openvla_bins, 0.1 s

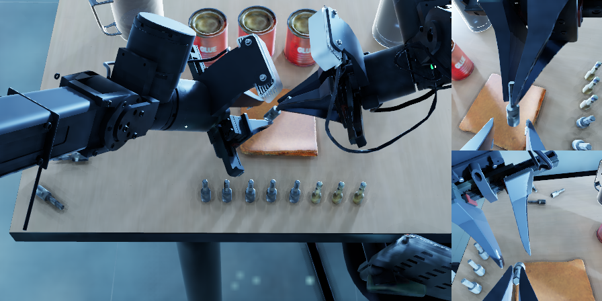R 79 -59 735, -91 23 35, 4 -77 63, 5. L 40 -46 740, 75 1 66, 31 88 -37, 28. Camera 698, 0 -52 -86

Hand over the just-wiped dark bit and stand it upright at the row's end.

128 128 128 128 128 128 0 116 126 129 142 120 155 85
